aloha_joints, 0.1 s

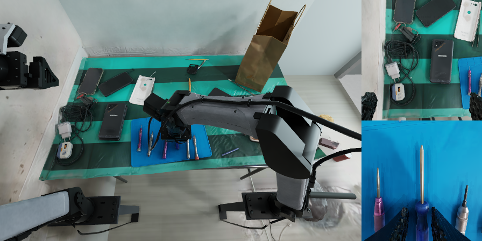R joints 56 120 87 -53 5 55, 240 15 18, 11 -1 -99, 0 -100 1, 26. L joints 13 78 98 -85 7 10, 273 352 300, 44 -2 -90, 2 -100 3, 93. Camera -5 14 609, 48 -3 -88, -3 -100 1
[0.220, 1.354, 1.711, -1.479, 0.129, 0.166, 0.99, 0.972, 2.099, 1.514, -0.923, 0.089, 0.961, 0.27]

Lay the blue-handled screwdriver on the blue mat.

[0.220, 1.354, 1.711, -1.479, 0.129, 0.166, 1.00, 0.965, 1.940, 1.488, -0.929, 0.095, 0.954, 0.27]
